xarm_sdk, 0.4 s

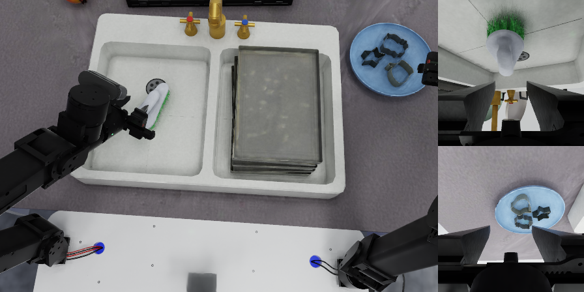R 388 -462 152, 46 -3 -89, 7 100 0, 66. L 301 162 94, 69 -31 -66, 41 91 0, 44. Camera -14 -32 816, 31 2 -95, 7 -100 1
right.set_servo_cartesian([388.2, -461.7, 151.6, 179.8, 27.5, 175.9])
right.set_gripper_position(636)
left.set_servo_cartesian([301.0, 162.2, 94.1, -179.7, 48.8, 156.2])
left.set_gripper_position(424)

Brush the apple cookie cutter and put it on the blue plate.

right.set_servo_cartesian([388.3, -461.8, 151.6, 179.8, 27.5, 175.9])
left.set_servo_cartesian([278.3, 227.4, 163.5, -180.0, 48.6, 155.6])
left.set_gripper_position(431)
